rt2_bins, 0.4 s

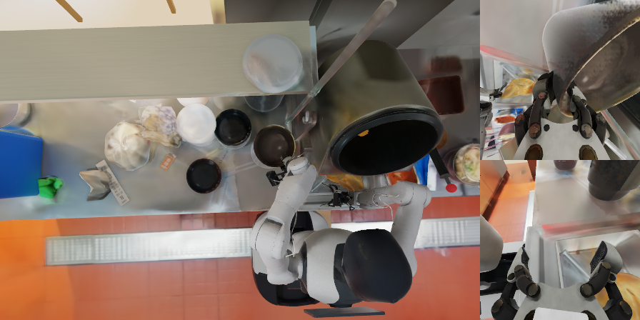R 262 -49 73, 12 94 -33, 99 -12 0, 121. L 443 183 289, 24 14 -96, 83 48 27, 19. Camera 367 400 1579, 7 0 -100, -3 -100 0

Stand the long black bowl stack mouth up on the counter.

0 128 128 128 128 128 128 0 129 128 128 127 128 127 139
